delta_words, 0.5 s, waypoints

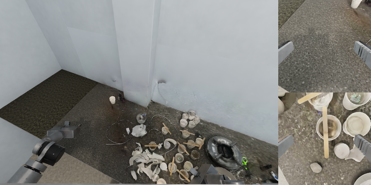R 293 835 148, -23 94 25, 74 0 67, 78. L -444 741 422, -3 67 74, 100 2 3, 77. Base. Camera 956, 0 71 71, 100 0 0

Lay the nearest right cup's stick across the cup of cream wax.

R right 26 down 45 near 23 ccw 2 L right 0 tipaway 0 B500500500
